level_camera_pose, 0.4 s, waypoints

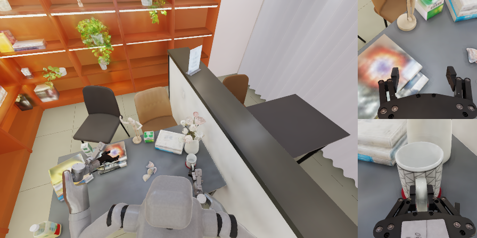R 141 1096 473, -11 23 97, 99 2 11, 16. L -419 944 492, 34 59 74, 90 2 -43, 70. Camera 1176, 2 75 66, 100 -3 0
R535774368489523597599502511016 L395736373534559574590502457070

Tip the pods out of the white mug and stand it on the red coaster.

R535774368489523597599503511055
